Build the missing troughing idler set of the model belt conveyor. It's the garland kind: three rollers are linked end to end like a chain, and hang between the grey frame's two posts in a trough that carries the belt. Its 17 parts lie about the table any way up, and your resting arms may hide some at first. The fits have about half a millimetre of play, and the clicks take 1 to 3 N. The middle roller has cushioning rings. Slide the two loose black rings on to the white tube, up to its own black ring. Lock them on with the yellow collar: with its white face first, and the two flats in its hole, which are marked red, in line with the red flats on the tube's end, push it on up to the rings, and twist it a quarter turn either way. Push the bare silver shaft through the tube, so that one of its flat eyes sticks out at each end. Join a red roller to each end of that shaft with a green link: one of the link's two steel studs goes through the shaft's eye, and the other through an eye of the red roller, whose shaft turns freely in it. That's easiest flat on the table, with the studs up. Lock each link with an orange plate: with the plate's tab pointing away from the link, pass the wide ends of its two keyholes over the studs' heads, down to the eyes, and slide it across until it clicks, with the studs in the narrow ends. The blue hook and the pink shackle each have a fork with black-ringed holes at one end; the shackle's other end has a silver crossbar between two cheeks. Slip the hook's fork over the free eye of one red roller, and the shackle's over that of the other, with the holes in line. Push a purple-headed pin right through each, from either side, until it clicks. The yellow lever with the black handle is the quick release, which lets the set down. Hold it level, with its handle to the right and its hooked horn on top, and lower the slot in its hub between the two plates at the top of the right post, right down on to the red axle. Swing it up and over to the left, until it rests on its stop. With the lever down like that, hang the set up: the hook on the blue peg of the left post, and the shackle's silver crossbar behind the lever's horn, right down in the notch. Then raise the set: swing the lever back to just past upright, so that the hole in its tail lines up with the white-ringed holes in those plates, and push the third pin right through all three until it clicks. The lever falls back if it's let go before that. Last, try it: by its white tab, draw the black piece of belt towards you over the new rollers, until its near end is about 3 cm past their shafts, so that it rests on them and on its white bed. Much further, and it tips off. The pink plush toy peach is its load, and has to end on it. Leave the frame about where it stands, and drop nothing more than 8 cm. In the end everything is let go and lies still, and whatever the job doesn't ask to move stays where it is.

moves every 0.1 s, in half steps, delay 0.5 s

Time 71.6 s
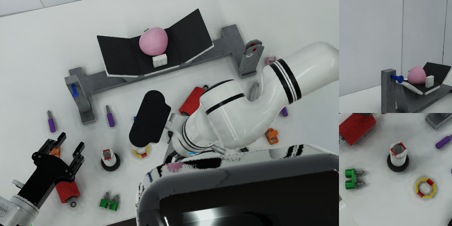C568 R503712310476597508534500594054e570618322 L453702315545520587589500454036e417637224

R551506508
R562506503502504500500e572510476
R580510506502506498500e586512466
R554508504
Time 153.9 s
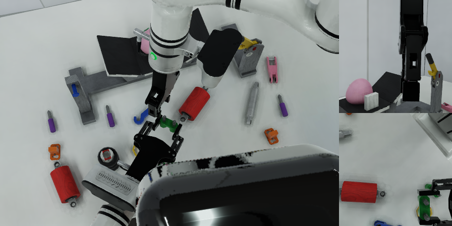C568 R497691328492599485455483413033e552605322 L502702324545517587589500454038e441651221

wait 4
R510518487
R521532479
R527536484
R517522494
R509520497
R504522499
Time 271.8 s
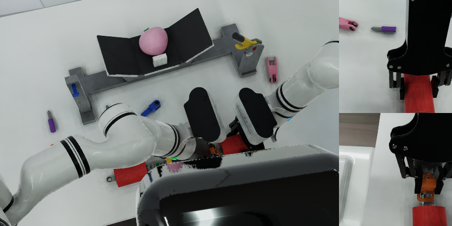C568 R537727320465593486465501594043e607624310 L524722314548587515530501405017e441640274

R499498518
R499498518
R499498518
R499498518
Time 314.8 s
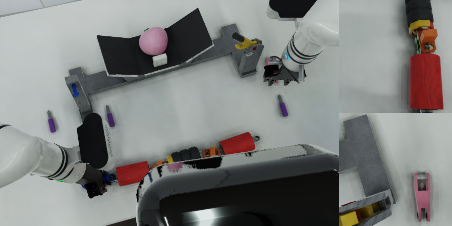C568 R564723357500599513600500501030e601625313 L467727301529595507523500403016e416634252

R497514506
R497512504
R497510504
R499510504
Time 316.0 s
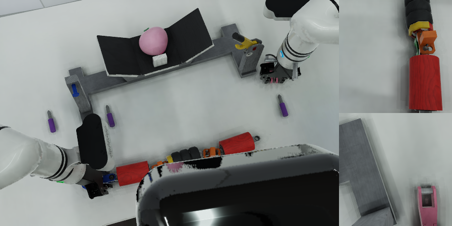C568 R563730362500599513600500500030e595628314 L467727301530595507523500403025e416634251

R504500503500500500485
hold
hold
hold
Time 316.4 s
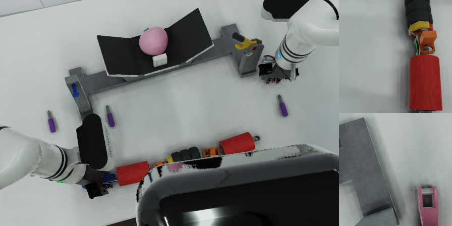C568 R563731362500599513600500500017e594628314 L467727301530595507523500403025e416634251

hold
R498472488500496498490 L496488499
R494446475500494498490 L492476499
R502460484 L490482497
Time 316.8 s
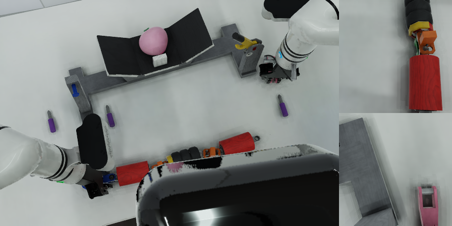C568 R563731362500599513600500500017e595627314 L467727301530595507523500403025e415634251

R498480471500492498490 L490484497
R477486448500488500490 L490478497
R471488437500486500490 L488476496
R487494464500490498490 L492486497
R476498472500492498490 L496496499
R457496465500492498490
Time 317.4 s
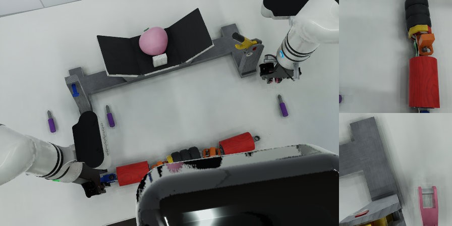C568 R560723357499599513600500505017e599625313 L466723300530595507523500403025e414632250

R438496456500488500490
R459498476500492500490
R457498475500492500490
R446498470500492498490
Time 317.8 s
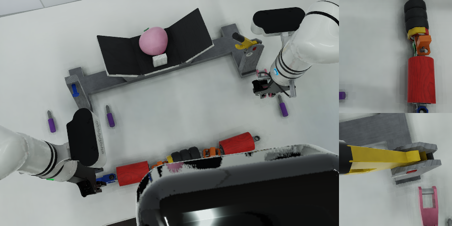C568 R556721347499599513599499512017e601626312 L465719300530595507523500403025e412630250

R431500461500488500490
R453498477502492500490
R455498475502492500490
R448500472502492500490
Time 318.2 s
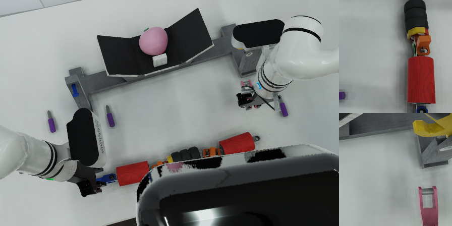C568 R546721341498599513598499517017e595628313 L465719300530595507523500403025e412630250

R433500462500490502490
R455498475500492500490
R455498477500492500490
R445500474502492498490
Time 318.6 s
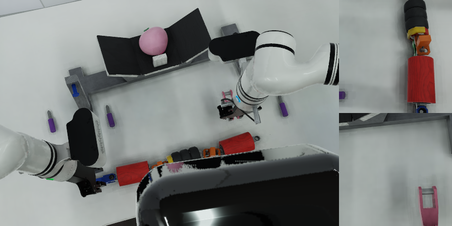C568 R536721334498599513597499523017e588630314 L465719300530595507523500403025e412630250

R430500465502488500490
R453500477500490500490
R456504497500488500490
R452508509500486500490
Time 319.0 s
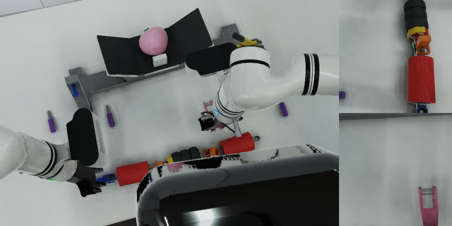C568 R525721328497599512596500528017e579632314 L465719300530595507523500403025e412630250

R447506506502486502490
R457504504502488502490
R471502502500492500490
R484510502e481486505
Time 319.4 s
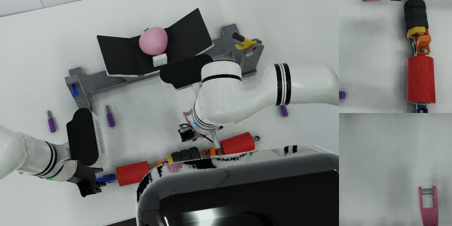C568 R515722325497599512594499535017e570633314 L465719300530595507523500403025e412630250

R490516502e487488506
R491512505500498502490
R493510503502496500490
R496510499
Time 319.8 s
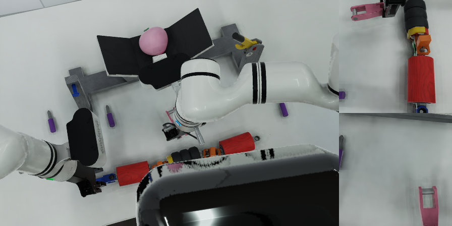C568 R507723326495599512591500542017e563632314 L465719300530595507523500403025e412630250

R496510501
R495510505
R493510503500496500490e491490505
R494506501e493486507
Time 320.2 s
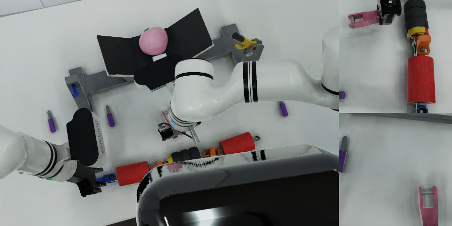C568 R505726327494599512590500543017e561631314 L465719300530595507523500403025e412630250

R495498503
R499498504
hold
hold
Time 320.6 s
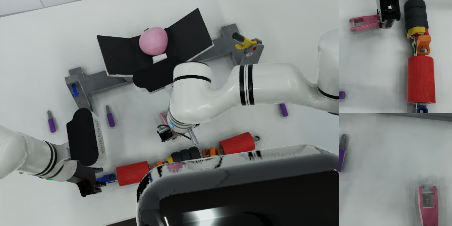C568 R505729327495599512590499545017e560631313 L465719300530595507523500403025e412630250

hold
R500504502
R500508502
R500506498
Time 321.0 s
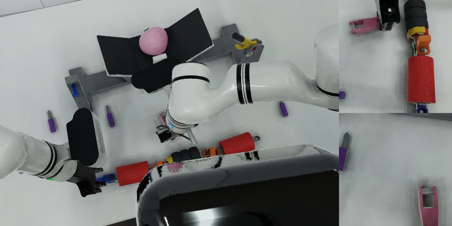C568 R504728327494599512589500545017e559630314 L465719300530595507523500403025e412630250

R500506498
R500508498
R500508498
R500508498e493490505
R500506500e495488507
R500500500
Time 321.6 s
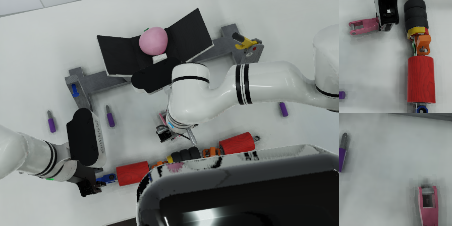C568 R504730327494599512589500545017e558630314 L465719300530595507523500403025e412630250

hold
hold
hold
R500500500500500500514
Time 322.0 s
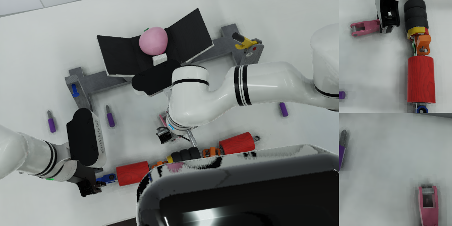C568 R504731327494599512589499545017e558629314 L465719300530595507523500403025e412630250

R500500500500500500511
R500500500500500500508
hold
hold
hold
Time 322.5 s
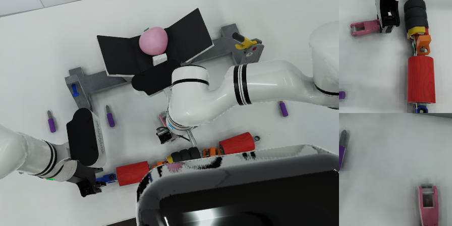C568 R504731327494599512589500545018e558629314 L465719300530595507523500403025e412630250

R500486498 L514488512505514507507
R503472496 L528478526512528512507
R502462498 L541474536516536513500
R504458499 L535476534514534514500
R523454506500498510500 L537476534512532514500
R543450512501498522500 L535480534512532514500
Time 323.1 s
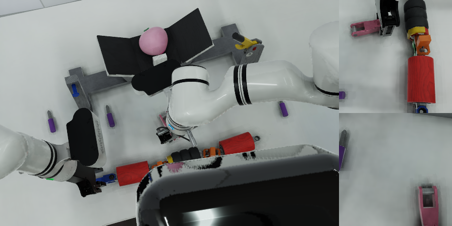C568 R504730326494599512589500545026e558628315 L465719301528596507520501402028e413630253

R545470521502502516500 L525486522507522509500
R546474519504502517500 L524488518505520509500
R547462511502498527500 L525488522506524511500
R554466518501500522500 L527488522507522509500e529502533
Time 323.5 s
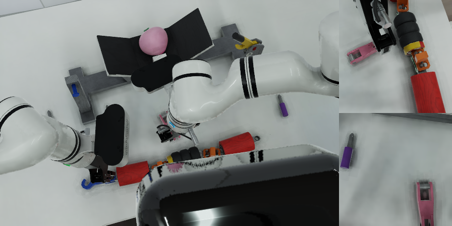C568 R505721324490599511588504547026e565625318 L472714308520597511495512401031e416629263

R558470521503500523500 L525490522506524511500e533500533
R558466515502498529500 L531490525508528513500
R554478514501502520500 L527490520507520509500
R554480514501502522500 L525490522504522511500
